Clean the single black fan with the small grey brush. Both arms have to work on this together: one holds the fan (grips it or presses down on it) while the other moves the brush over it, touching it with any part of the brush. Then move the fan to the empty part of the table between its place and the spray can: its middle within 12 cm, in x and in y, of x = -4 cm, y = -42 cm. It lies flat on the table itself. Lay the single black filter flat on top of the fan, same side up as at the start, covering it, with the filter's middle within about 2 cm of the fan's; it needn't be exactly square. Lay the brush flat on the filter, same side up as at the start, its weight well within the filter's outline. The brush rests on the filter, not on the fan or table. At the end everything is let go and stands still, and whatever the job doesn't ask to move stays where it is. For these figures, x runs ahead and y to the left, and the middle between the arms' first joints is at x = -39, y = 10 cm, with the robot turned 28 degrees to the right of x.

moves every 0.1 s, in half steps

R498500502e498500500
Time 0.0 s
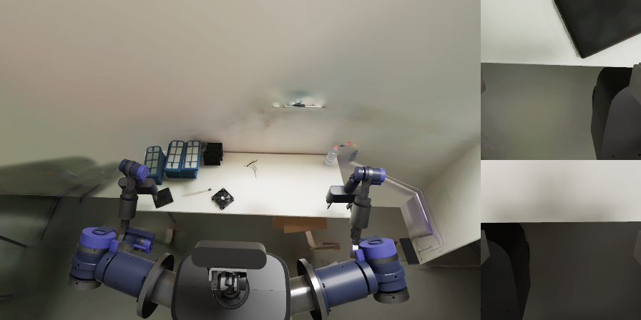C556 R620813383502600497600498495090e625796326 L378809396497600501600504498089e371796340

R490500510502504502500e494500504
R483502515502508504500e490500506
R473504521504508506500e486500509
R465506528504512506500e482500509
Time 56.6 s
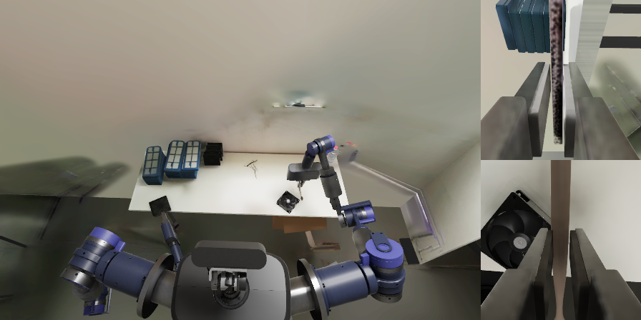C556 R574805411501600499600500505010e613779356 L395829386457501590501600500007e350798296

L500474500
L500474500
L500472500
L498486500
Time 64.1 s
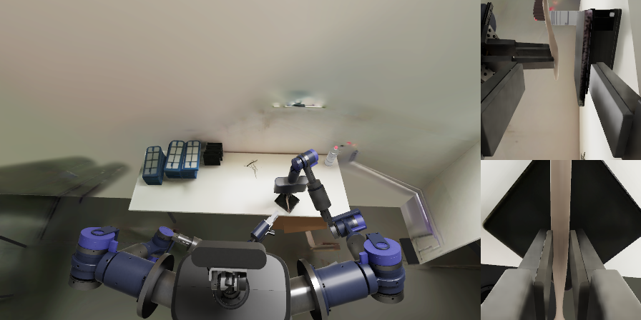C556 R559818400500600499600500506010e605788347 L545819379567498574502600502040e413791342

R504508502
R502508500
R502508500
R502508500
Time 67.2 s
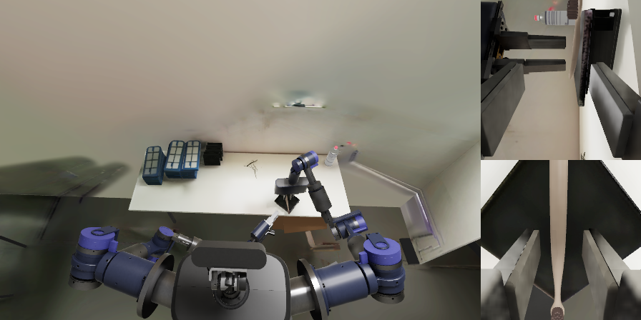C556 R560820400501600499600500506027e606788346 L545819379567498574502600502040e413791342

R500480500500500500514
R500480500500500500513
R500480500500500500517
R500478500500500500513
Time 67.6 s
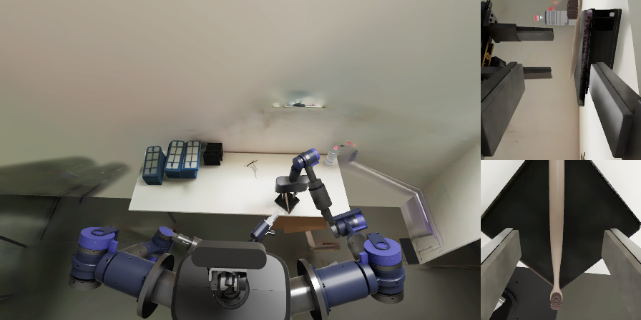C556 R560816400501600499600499506052e606787347 L545819379567498574502600502040e413791342

R500488500
hold
hold
hold
R518480501e519490511
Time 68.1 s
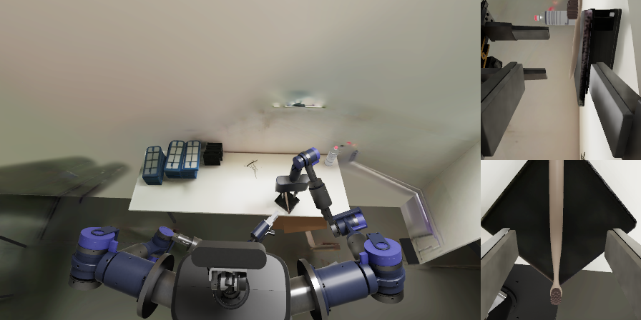C556 R560815400501600499600499506053e605787348 L545819379567498574502600502040e413791342

R558438501e559470531
R590408500e588452544
R580424496e576458533
R538466500e535480512
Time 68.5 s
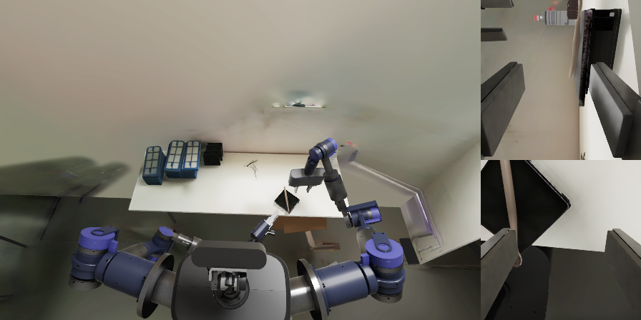C556 R575800400500600499600500506053e619779355 L545819379567498574502600502040e413791342

R508492502
hold
hold
hold
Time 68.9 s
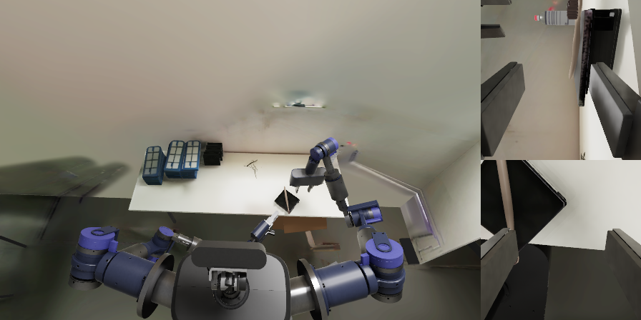C556 R576799400501600499600499506053e620778356 L545819379567498574502600502040e413791342

hold
hold
hold
hold
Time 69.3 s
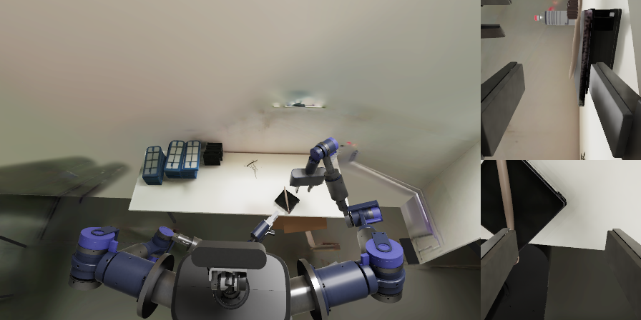C556 R576799400501600499600499506053e620778356 L545819379567498574502600502040e413791342

hold
hold
hold
hold
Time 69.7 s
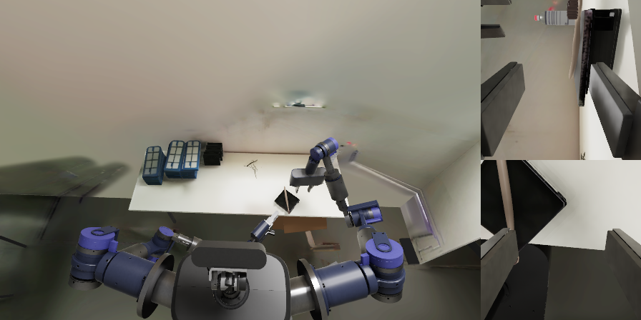C556 R576799400501600499600499506053e620778356 L545819379567498574502600502040e413791342

done
